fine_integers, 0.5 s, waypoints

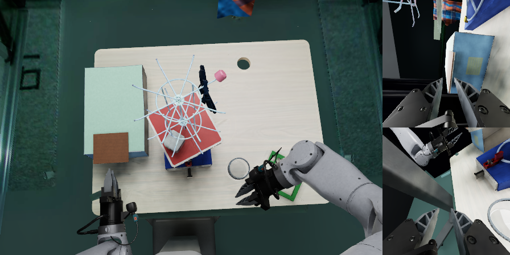R 171 -183 119, -35 72 -60, 84 -4 -54, 24. L 268 208 122, 100 7 -7, -6 -9 -99, 24. Camera 149 -38 1163, 23 -1 -97, -5 -100 0
17068,-18296,11853,-17804,-13225,-2098,2378,26787,20800,12249,-13523,11632,-11902,2406

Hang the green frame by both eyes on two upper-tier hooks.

17656,-21031,11803,-17048,-14964,-2094,2318,26751,20605,11840,-12929,11764,-11930,2360
